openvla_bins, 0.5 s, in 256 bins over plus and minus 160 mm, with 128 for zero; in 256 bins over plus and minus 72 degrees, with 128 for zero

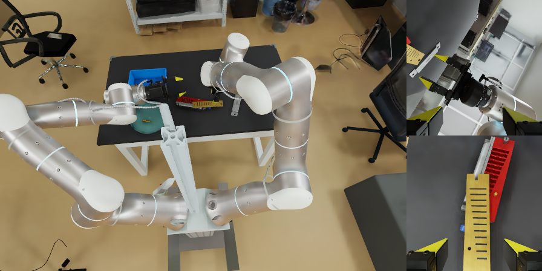R 62 -220 1196, -25 50 83, -9 -87 49, 61. L -113 -248 1084, 98 -20 8, -13 -83 -54, 63. Camera 1036, -2 -48 -88

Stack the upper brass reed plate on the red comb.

131 133 135 132 146 120 188 128 128 128 128 128 128 188
